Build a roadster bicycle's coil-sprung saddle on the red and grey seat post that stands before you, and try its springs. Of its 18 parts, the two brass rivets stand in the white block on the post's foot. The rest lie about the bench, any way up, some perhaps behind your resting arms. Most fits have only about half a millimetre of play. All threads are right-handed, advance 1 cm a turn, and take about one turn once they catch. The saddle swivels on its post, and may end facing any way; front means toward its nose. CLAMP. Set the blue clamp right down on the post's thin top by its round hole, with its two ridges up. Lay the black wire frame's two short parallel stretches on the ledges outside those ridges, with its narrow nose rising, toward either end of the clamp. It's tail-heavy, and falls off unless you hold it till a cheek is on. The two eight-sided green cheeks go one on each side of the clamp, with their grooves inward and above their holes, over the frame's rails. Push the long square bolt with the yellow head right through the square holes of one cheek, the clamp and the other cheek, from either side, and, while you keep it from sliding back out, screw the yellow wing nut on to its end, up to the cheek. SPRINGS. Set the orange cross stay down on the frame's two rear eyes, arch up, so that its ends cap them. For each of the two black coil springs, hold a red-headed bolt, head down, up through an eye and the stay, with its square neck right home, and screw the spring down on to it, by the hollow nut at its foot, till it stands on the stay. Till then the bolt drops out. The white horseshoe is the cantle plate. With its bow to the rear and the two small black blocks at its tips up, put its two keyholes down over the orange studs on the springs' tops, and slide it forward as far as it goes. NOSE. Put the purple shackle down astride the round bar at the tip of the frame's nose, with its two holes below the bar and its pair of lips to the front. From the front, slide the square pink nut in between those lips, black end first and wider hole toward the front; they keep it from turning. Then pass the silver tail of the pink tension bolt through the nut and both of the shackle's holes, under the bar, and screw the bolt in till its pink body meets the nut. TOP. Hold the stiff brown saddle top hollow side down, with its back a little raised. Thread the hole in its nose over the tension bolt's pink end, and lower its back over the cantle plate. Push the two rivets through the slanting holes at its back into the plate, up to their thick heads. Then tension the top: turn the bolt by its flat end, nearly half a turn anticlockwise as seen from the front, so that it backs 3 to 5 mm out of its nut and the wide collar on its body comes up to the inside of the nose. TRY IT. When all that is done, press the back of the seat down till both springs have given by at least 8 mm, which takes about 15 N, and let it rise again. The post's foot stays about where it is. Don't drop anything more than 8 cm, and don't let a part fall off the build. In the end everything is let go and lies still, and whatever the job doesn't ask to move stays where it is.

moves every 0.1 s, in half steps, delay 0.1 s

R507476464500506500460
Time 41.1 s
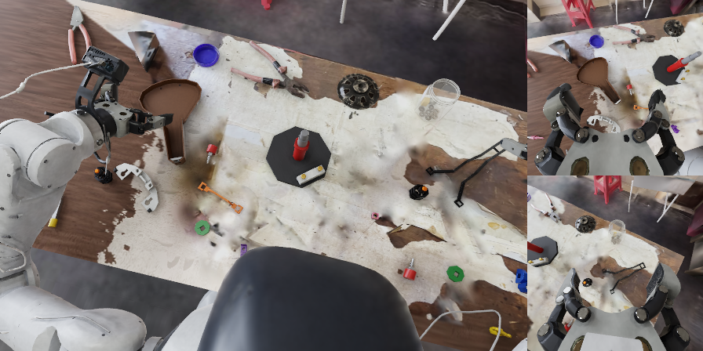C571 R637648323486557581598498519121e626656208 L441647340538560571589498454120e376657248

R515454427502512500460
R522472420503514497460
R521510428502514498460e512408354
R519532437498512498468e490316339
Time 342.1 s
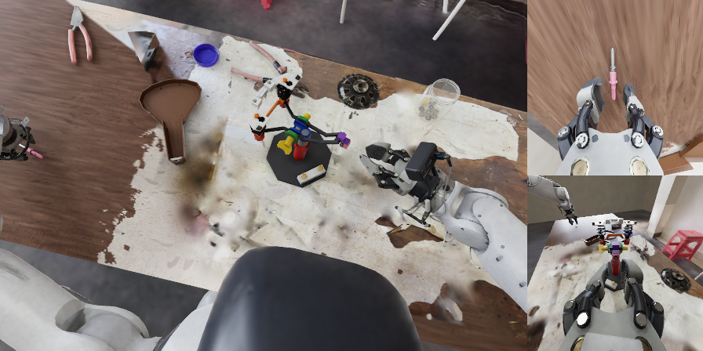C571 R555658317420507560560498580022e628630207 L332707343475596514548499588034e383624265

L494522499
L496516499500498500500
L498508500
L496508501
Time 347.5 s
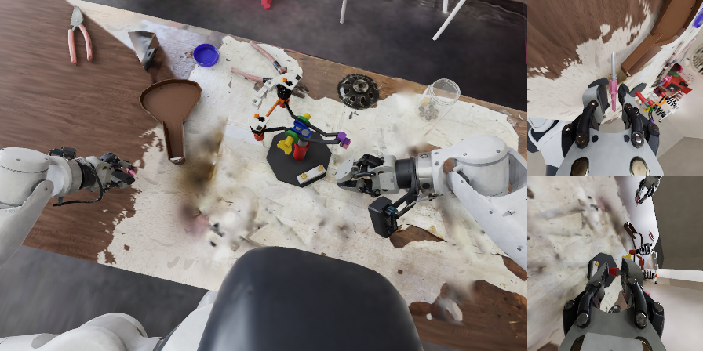C571 R538659300415551508461425554022e620617222 L418690319543583537532448579016e367635219

R488496492509490492500 L547492488504500489490
R490498492509490492500 L546494486502500489490
R490500490514486487500 L560492483499500486490
R487496488515484486500 L573492478499502484490
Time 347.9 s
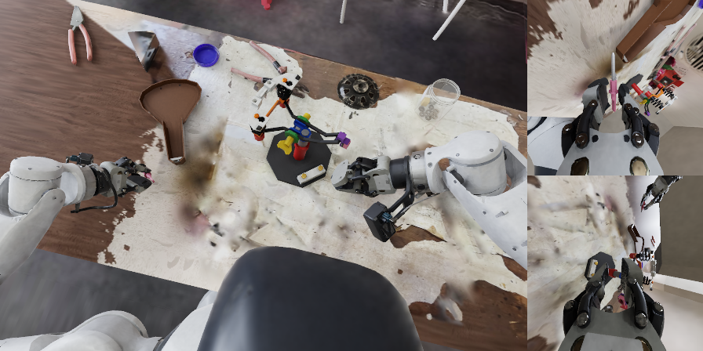C571 R536659299418557506450425544022e619614223 L429688315550578538527444579016e367638218

R490494492510488492500 L547496488500502492490e500512502
R490496492510488492500 L548496486498502492490e501510506
R490500490514486487500 L564490482497500486490
R487498488515484486500 L575490478495502485490
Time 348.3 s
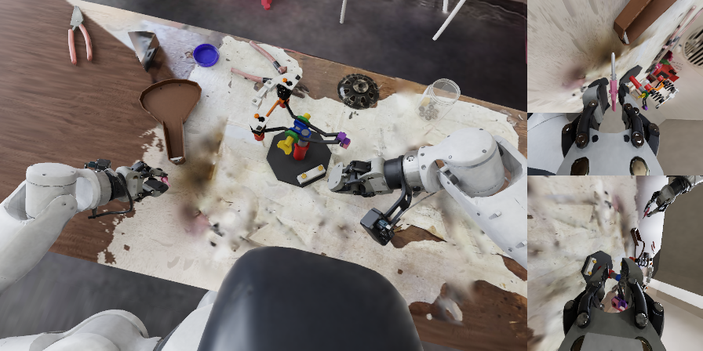C571 R535659297423563504441426532022e617612223 L441687312557574537522443580016e367640219

R490496492509490492500 L546496486496502491490
R490496492509490492500 L546496486496502491490
R490498490514486487500 L562492483493500487490
R487498486515484484500 L573492476493504487490
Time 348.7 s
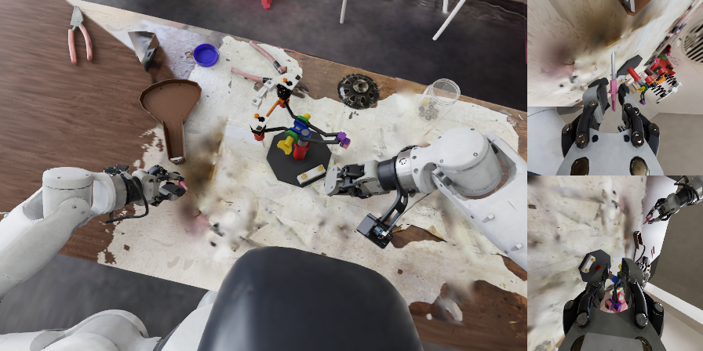C571 R533659295428569503433429521022e616609224 L452686309563569534516445582016e367639222

R490498490509490492500 L546496484496504493490
R490498492510490492500 L546498484494502491490
R490498492514486487500 L561496481491500488490
R485496489515484484500 L572496474489502486490
